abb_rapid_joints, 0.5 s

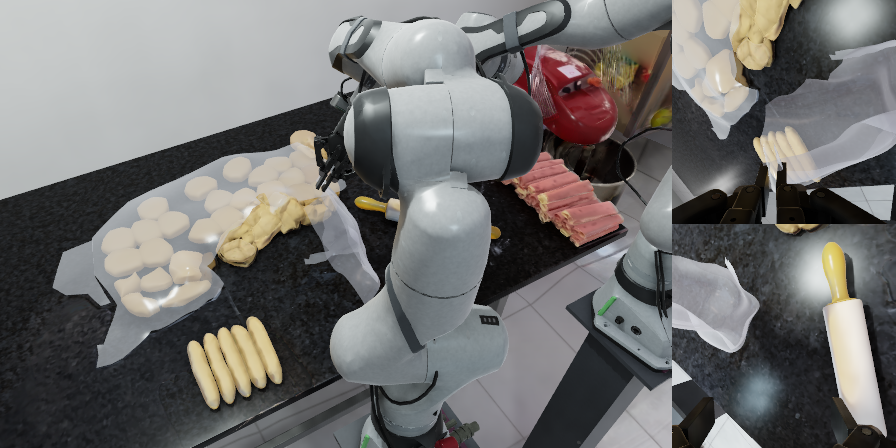R joints 13 2 7 -130 33 125 -31, 447 -44 213, -17 41 -90, 44 -78 -44, 88. L joints -25 -2 -3 -125 32 101 -9, 449 222 280, -2 59 -81, -53 -69 -50, 9. Camera -327 629 1057, 61 -34 -72, -49 -87 0
T_ROB_R: MoveAbsJ [13.2,1.9,6.7,-129.8,32.6,125.3,-30.5], vmax, fine, tool0;
T_ROB_R: g_MoveTo 88.3;
T_ROB_L: MoveAbsJ [-24.5,-2.1,-3.0,-125.1,31.8,100.8,-9.2], vmax, fine, tool0;
T_ROB_L: g_MoveTo 9.1;

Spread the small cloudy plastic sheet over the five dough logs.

T_ROB_R: g_MoveTo 88.4;
T_ROB_L: MoveAbsJ [-24.3,-1.9,-2.5,-125.8,32.0,103.3,-6.4], vmax, fine, tool0;
T_ROB_L: g_MoveTo 0.0;
